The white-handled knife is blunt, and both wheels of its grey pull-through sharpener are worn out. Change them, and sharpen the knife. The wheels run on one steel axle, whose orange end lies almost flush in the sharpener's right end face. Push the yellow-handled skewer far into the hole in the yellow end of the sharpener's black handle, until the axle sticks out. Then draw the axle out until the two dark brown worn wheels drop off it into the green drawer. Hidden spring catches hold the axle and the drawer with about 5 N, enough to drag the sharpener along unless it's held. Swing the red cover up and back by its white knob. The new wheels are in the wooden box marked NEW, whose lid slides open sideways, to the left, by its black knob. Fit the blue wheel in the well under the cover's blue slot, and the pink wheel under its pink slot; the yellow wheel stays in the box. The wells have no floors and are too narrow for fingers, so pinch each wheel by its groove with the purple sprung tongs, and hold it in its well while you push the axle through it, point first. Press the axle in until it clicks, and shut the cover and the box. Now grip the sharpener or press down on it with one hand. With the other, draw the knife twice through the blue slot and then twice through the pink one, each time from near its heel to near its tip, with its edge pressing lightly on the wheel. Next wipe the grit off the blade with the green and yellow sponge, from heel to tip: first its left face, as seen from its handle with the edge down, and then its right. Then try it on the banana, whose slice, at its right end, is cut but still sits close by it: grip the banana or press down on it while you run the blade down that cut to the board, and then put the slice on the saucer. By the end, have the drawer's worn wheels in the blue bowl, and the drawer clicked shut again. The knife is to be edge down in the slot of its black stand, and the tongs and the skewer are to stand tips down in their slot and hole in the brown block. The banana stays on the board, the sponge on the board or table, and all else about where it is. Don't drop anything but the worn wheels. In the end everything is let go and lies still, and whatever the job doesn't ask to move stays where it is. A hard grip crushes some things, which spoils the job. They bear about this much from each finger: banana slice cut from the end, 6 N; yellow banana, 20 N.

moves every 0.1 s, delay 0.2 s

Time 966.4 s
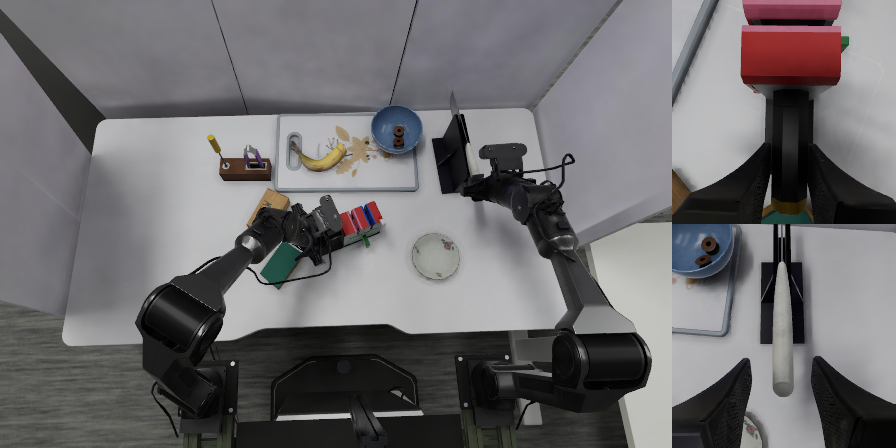C573 R576707344495584554599500511043 L490733320533594512537498407025

hold
hold
R501506504
R501511507
R501517511500501500491
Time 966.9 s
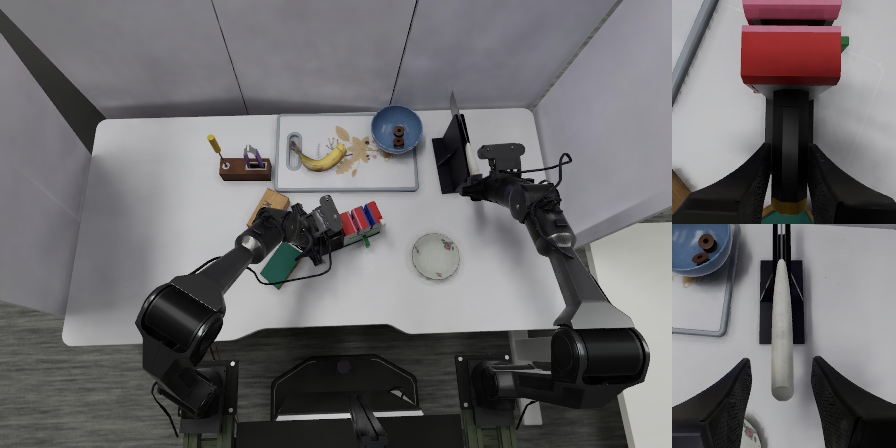C573 R576707344495584554599500510043 L490733320533594512537498407025

R500521514500501500491
R500520513500501501494
R500515512
R500507508
